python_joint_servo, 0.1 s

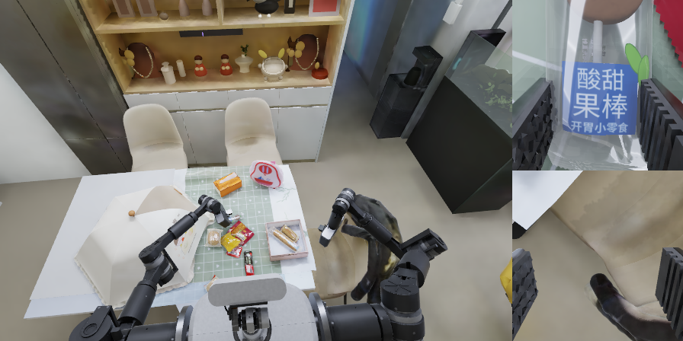R joints -49 47 53 -114 62 116 2, 406 -373 169, -1 -1 -100, 73 -68 0, 55. L joints 28 93 -18 -42 -68 65 32, 645 113 16, 10 -33 -94, -95 -32 1, 35. Camera -103 -16 1342, 64 -4 -77, -9 -100 -2
right.servo_j([-0.851, 0.827, 0.922, -1.994, 1.089, 2.025, 0.035])
right.gripper.move(0.055)
left.servo_j([0.484, 1.621, -0.321, -0.734, -1.189, 1.127, 0.556])
left.gripper.move(0.035)

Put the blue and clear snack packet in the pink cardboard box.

right.gripper.move(0.056)
left.servo_j([0.450, 1.588, -0.338, -0.837, -1.182, 1.196, 0.491])
left.gripper.move(0.032)
